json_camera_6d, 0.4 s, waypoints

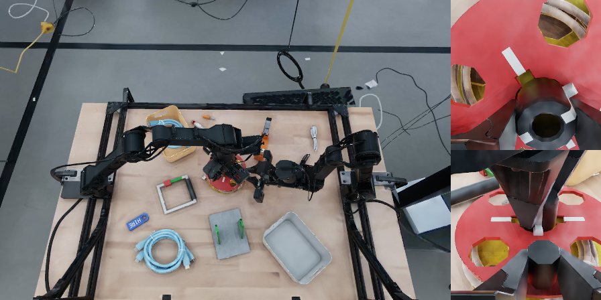R 65 85 1033, -91 -8 42, 26 -88 40, 18. L 3 68 1039, 0 43 90, -68 -66 31, 34. Camera 1029, 0 -42 -91
{"right": {"position": [0.065, 0.085, 1.033], "rotation": [-0.335, -0.468, -0.818, 0.262, -0.880, 0.396], "gripper": 0.018}, "left": {"position": [0.003, 0.068, 1.039], "rotation": [-0.731, 0.617, -0.291, -0.682, -0.662, 0.311], "gripper": 0.034}}

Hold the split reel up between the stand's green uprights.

{"right": {"position": [0.066, 0.085, 1.033], "rotation": [-0.331, -0.469, -0.819, 0.258, -0.879, 0.400], "gripper": 0.036}, "left": {"position": [0.003, 0.068, 1.039], "rotation": [-0.732, 0.616, -0.291, -0.682, -0.662, 0.311], "gripper": 0.017}}
